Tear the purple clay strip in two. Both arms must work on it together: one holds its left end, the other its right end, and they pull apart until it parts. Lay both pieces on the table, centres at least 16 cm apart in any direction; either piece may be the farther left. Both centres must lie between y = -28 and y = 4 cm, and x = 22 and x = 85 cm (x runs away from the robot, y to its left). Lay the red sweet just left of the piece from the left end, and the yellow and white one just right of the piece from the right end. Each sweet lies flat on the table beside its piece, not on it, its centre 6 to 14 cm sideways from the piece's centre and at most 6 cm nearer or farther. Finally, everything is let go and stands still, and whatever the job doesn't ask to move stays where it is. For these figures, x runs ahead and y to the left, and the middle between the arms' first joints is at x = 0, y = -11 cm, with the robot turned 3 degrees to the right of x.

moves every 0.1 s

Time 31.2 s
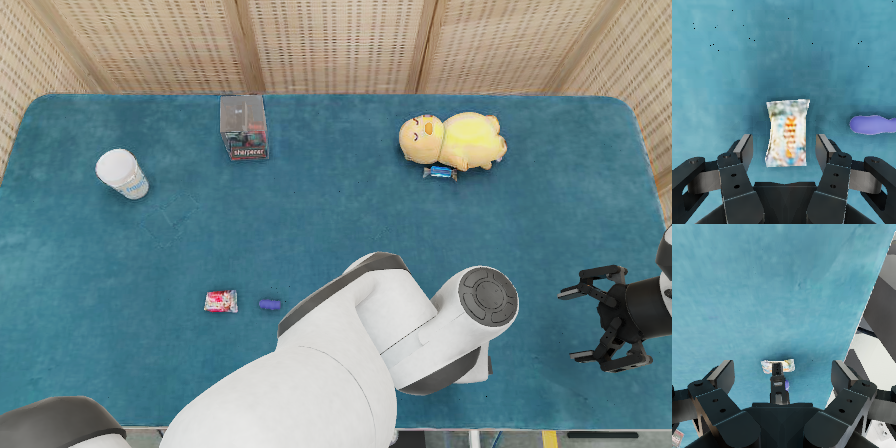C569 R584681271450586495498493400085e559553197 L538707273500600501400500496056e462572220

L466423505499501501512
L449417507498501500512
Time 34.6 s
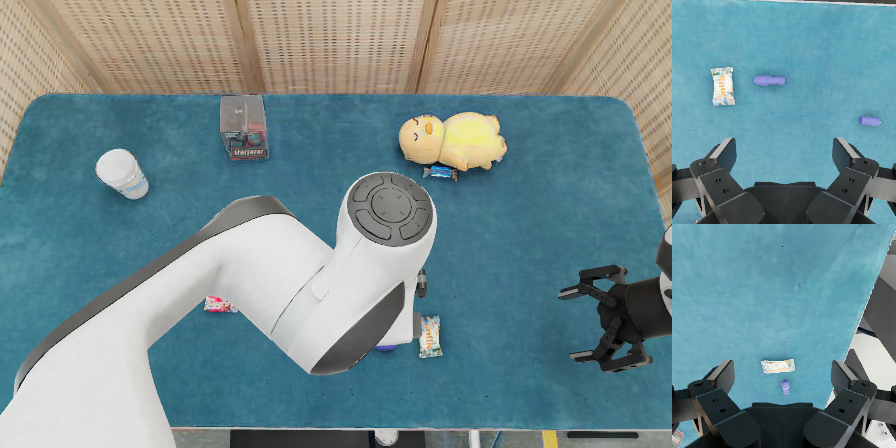C569 R584681271450586495498493400085e559553197 L507667280500600500400500497085e436554199

L502500502
L502499502
L502499502
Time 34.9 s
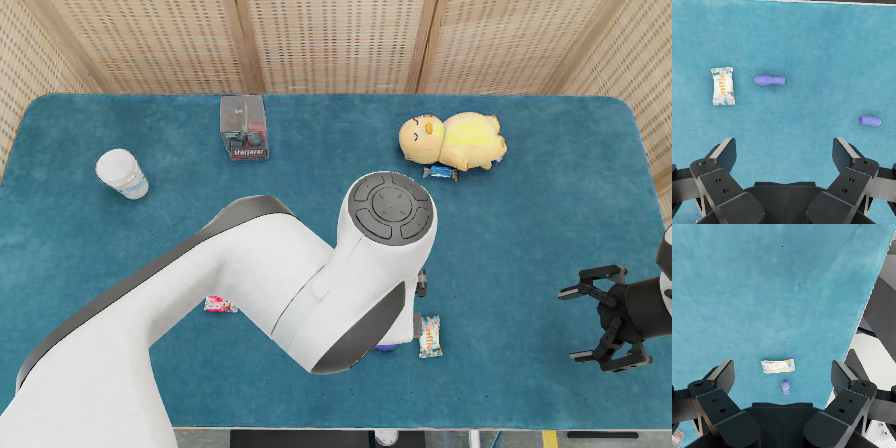C569 R584681271450586495498493400085e559553197 L507667280500600500400500497085e436554199

hold
hold
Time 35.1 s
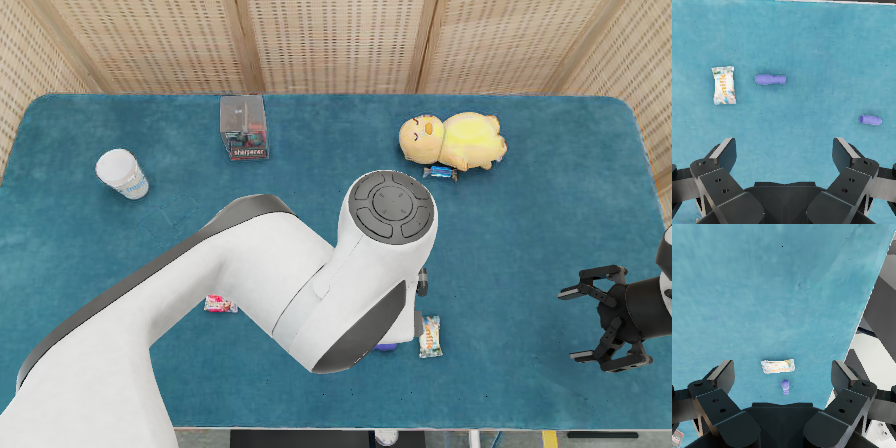C569 R584681271450586495498493400085e559553197 L508667281500600500400500497085e436554199

hold
hold
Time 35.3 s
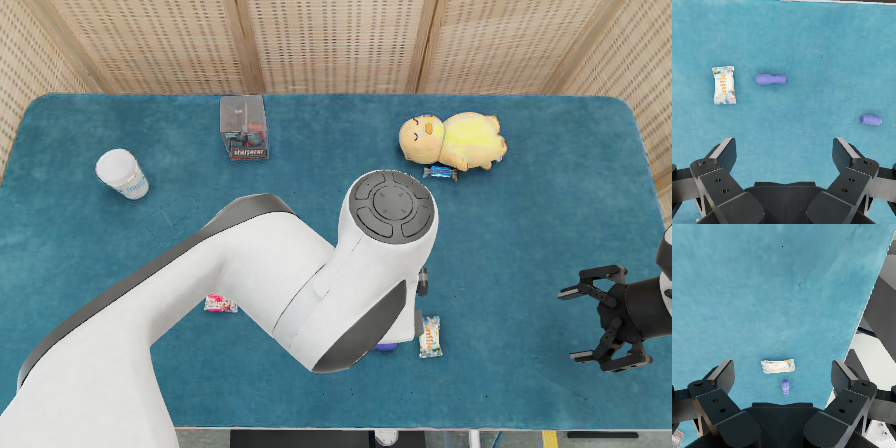C569 R584681271450586495498493400085e559553197 L508667281500600500400500497085e436554199

hold
hold
